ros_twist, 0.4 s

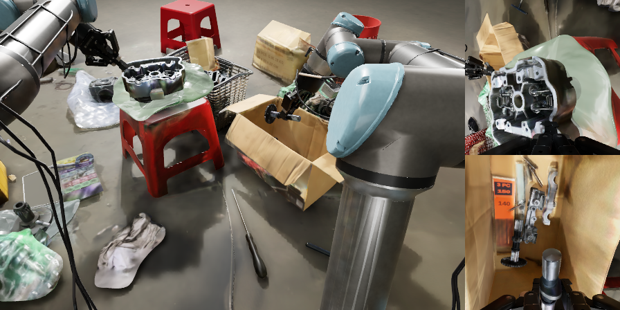R 686 -135 226, 5 40 -92, -72 65 24, 28. L 686 360 375, 12 -67 -73, -12 72 -69, 0. Camera -123 -3 759, 75 4 -66, 5 -100 1

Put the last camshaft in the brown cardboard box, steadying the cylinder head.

right_twist: {linear: {x: -0.002, y: 0.067, z: -0.224}, angular: {x: 0.00, y: 0.00, z: 0.00}}
right_gripper: {position: 0.000}
left_twist: {linear: {x: 0.000, y: 0.001, z: 0.000}, angular: {x: 0.00, y: 0.00, z: 0.00}}
left_gripper: {position: 0.000}
